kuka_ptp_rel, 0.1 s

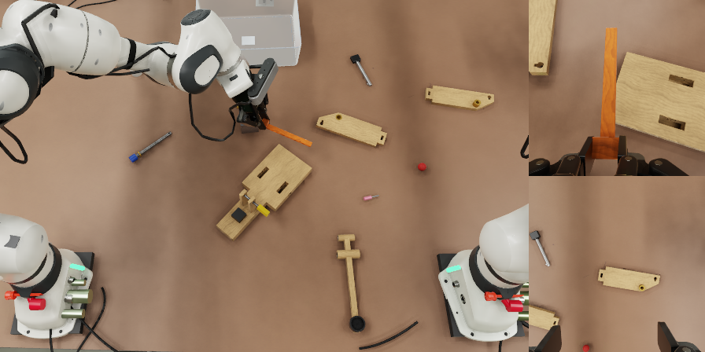R joints 8 4 -12 -92 1 98 -4, 589 -564 439, 5 -1 -100, 1 -100 1, 88. L joints -11 33 -40 -111 -8 147 77, 396 2 136, -19 -38 -91, -92 39 3, 26. Camera -239 -15 1154, 42 1 -91, 0 -100 -1

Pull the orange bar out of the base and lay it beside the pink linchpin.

R: GRIP(88.5)
L: PTP_REL {A1 -2.10, A2 0.40, A3 0.96, A4 0.88, A5 0.17, A6 0.88, A7 -2.58}
L: GRIP(0.4)
